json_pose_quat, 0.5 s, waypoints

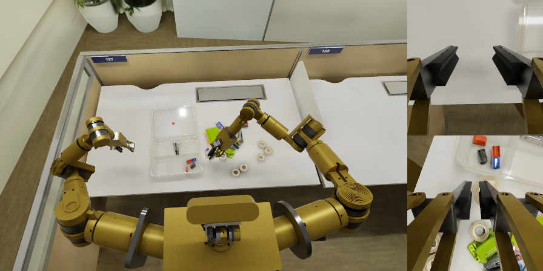R 388 -17 112, -14 42 -90, 95 33 0, 10. L 432 443 152, 13 -1 -99, -1 -100 1, 50. Camera -86 43 1266, 46 -2 -89, -5 -100 -1
{"right": {"position": [0.388, -0.017, 0.112], "rotation": [0.184, -0.566, -0.793, -0.131], "gripper": 0.010}, "left": {"position": [0.432, 0.443, 0.152], "rotation": [0.005, 0.998, -0.005, 0.067], "gripper": 0.050}}

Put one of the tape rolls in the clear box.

{"right": {"position": [0.387, 0.127, 0.095], "rotation": [0.163, -0.700, -0.675, -0.167], "gripper": 0.000}, "left": {"gripper": 0.052}}
